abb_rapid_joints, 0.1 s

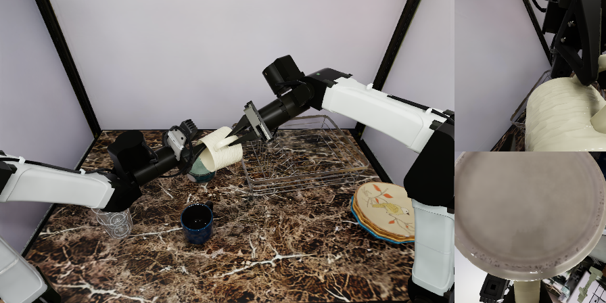R joints 39 114 114 -52 -51 92, 300 4 293, -18 85 -49, -64 -48 -60, 15. L joints -40 90 42 53 11 26, 338 76 268, 63 -78 7, -68 -59 -44, 31. Camera -179 20 667, 76 -1 -65, -1 -100 0
T_ROB_R: MoveAbsJ [39.4,113.9,113.9,-51.8,-51.1,91.8], vmax, fine, tool0;
T_ROB_R: g_MoveTo 14.7;
T_ROB_L: MoveAbsJ [-39.5,90.4,41.7,53.2,11.2,25.7], vmax, fine, tool0;
T_ROB_L: g_MoveTo 30.6;

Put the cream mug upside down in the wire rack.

T_ROB_R: MoveAbsJ [38.1,114.2,114.7,-54.0,-52.9,89.4], vmax, fine, tool0;
T_ROB_R: g_MoveTo 0.0;
T_ROB_L: MoveAbsJ [-38.6,87.9,39.0,50.7,11.2,26.4], vmax, fine, tool0;
T_ROB_L: g_MoveTo 32.0;
